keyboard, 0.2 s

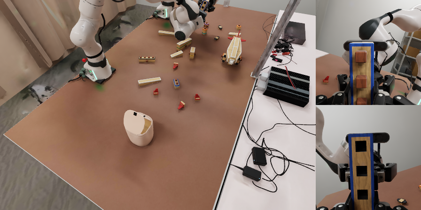R 283 563 1275, 49 0 87, 83 30 -47, 32. L 296 538 1281, -49 -2 -87, -82 -31 47, 33. Camera 848, -3 78 62, 100 3 0

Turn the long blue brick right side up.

R> z14 L> s1 x32
